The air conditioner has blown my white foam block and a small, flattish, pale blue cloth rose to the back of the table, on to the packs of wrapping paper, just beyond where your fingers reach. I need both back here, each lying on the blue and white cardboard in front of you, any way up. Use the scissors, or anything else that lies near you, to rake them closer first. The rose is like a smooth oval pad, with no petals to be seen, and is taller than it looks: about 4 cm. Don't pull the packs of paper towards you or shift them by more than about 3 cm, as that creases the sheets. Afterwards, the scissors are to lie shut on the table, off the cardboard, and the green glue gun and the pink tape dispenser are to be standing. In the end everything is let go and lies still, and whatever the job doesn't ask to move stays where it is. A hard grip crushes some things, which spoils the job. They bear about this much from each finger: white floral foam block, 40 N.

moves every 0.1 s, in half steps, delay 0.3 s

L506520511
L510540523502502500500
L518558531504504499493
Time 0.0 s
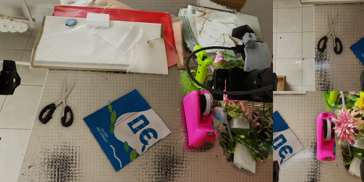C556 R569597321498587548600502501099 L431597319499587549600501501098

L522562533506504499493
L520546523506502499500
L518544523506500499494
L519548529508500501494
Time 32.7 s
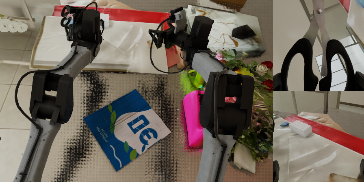C556 R536629412437520575576502564099 L445639427433512573481593468085

L556562486496504501490
L533564494490510502490
L516562499484518503490
L513544506486526502490
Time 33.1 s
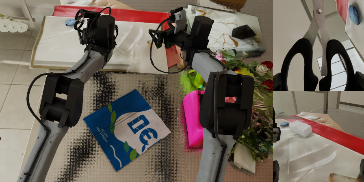C556 R536629412437520575576502564099 L458639425435509576480594472085

L520528511487534504490
L525532514487540504490
L519534513489540504490
L514534512487540504490
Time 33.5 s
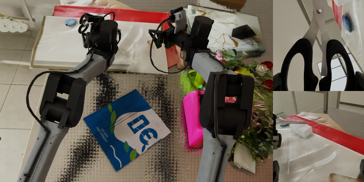C556 R536629412437520575576502564099 L462643424441511580479594472085

L516534511487540504490
L520534511487540506490
L524536508489542506490
L523536506489542506490
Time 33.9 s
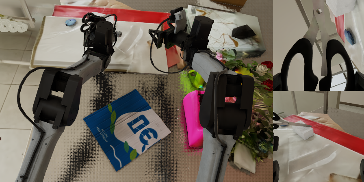C556 R536629412437520575576502564099 L465643425456513589476594475085

L519534505489540506490
L513528504491538506490
L511522504493536505490
L511514502494538503490
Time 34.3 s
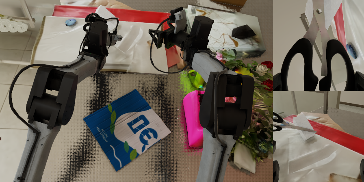C556 R536629412437520575576502564099 L469644426474516595471593477085

L513508502496538503490
L514504499496538503490
L516502497496538503490
L520504486496536503490
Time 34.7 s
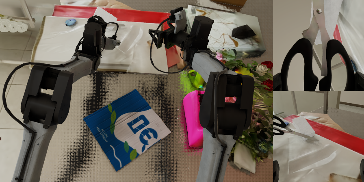C556 R536629412437520575576502564099 L471647427491520598466592479085

L522508478496534503490
L525512457498524502490
L527514438498516502490
L526514430498508502490
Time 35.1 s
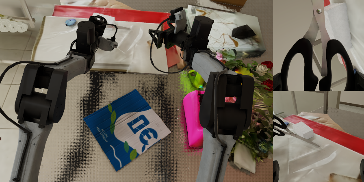C556 R536629412437520575576502564099 L474646426508521597463592483085

L528512430
L533512437
L532516443
L513506479
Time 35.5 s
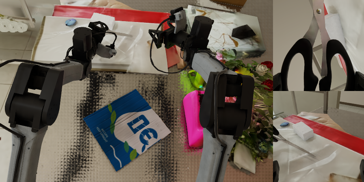C556 R536629412437520575576502564099 L475647417515521597463592486085

L492494512
L473464531
L467428541502494502490
L441404543506490501490
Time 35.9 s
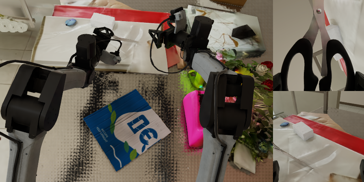C556 R536629412437520575576502564099 L481647410519522596462591487085

L420390539508486501490
L409402535510486500490
L406422531510484500490
L411450526506486501490
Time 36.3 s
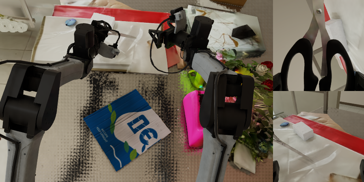C556 R536629412437520575576502564099 L477640415516526595461590481085

L411478524502486502490
L409490525502486502490
L405494527502484502490
L429506523500488502490
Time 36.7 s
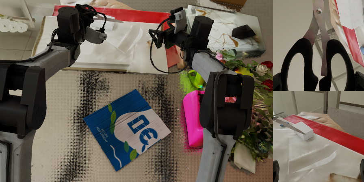C556 R536629412437520575576502564099 L463629419507523597463591481085

L429520523498488502490
L425536526496488503490
L410542530494484503490
L423554526492486503490
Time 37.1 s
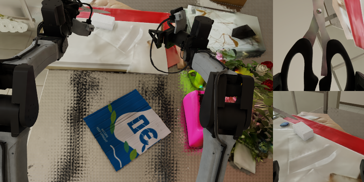C556 R536629412437520575576502564099 L450623422500520598465592481085

L421568526490486502490
L418572529490486502490
L406570533490484502490
L421566526490486502490
